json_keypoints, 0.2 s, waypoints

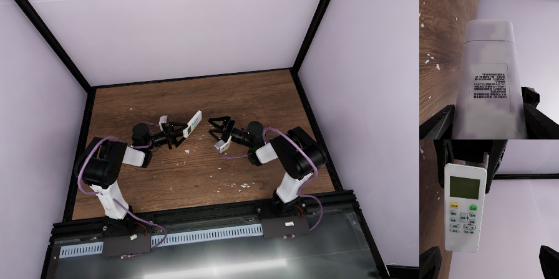R 323 -65 163, 49 87 0, 0 0 100, 84. L 336 46 132, 29 -95 -8, 14 -4 99, 53. Camera -145 -25 921, 48 -3 -88, -11 -99 -2
{"right": {"points": [263.8, -169.0, 163.6, 323.3, -64.8, 111.7, 322.9, -64.5, 215.3]}, "left": {"points": [301.4, 160.3, 141.2, 341.1, 44.4, 167.9, 330.7, 47.2, 95.5]}}

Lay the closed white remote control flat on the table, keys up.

{"right": {"points": [263.8, -169.0, 163.6, 323.3, -64.8, 111.0, 322.9, -64.5, 216.0]}, "left": {"points": [301.9, 156.6, 160.6, 326.0, 38.9, 175.4, 325.1, 39.0, 143.6]}}
